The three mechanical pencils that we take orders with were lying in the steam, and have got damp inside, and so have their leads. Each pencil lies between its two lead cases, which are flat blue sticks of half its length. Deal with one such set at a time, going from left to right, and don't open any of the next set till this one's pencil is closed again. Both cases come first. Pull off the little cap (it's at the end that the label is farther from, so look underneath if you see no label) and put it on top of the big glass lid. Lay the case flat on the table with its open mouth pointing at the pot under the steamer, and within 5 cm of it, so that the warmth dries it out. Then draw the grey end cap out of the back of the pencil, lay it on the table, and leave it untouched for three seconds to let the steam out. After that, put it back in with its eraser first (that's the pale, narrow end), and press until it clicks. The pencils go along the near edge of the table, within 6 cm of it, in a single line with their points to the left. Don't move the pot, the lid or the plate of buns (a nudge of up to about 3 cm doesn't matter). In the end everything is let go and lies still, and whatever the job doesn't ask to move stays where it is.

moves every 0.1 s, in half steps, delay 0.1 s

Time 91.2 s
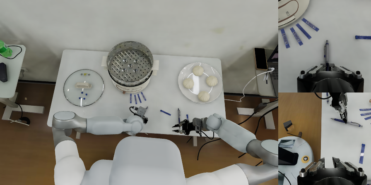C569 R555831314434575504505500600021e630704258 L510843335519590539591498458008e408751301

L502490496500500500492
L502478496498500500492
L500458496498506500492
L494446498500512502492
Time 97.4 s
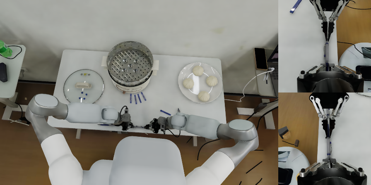C569 R511844318433575503505500600005e614720283 L492843317543590496494498400008e394714311

R526502498
R524502500
R518502501
R510502501
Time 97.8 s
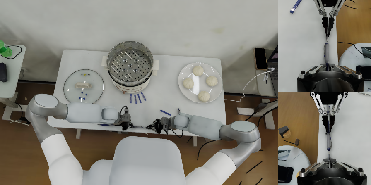C569 R514844318433575503505500600005e615720282 L492843317543590496494498400008e394714311

R506502500
R504504500
R504504500
R504504498
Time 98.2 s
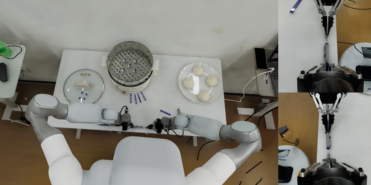C569 R515844318433575503505500600005e615719282 L492843317543590496494498400008e394714311

R504504498
R504504498
R504502498
R504502498
R502502498
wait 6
R502498498
R502496498
R502494500
R498494500 L500502500
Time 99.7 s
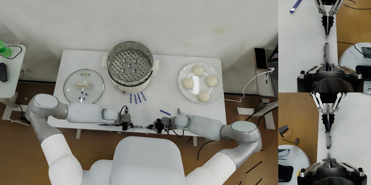C569 R515844318434575503505500600005e615719281 L492843317543590496494498400008e394714311

R496496502500500500515
R496496502500500502515
R496494502500500502513 Le511490507
R498496500500500502505 Le511490509
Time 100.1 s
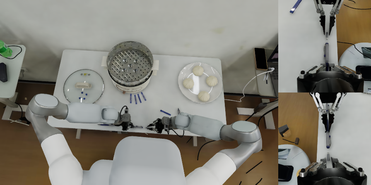C569 R516844318434575503505500600016e615719281 L492843317543590496494498400008e395714311

R502490498
R506482498
R506480502
R503478508
